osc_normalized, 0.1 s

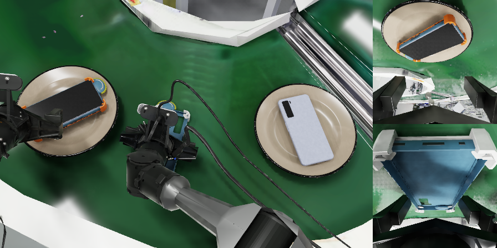R 359 80 22, 64 -6 -76, 11 99 1, 79. L 295 317 191, 68 3 -74, -4 100 0, 83. Camera 11 8 871, 41 3 -91, 14 -99 3

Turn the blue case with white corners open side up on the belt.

[0.000, 0.002, 0.003, 0.000, 0.000, 0.000, -1.00, 0.000, 0.000, 0.000, 0.000, 0.000, 0.000, -1.00]
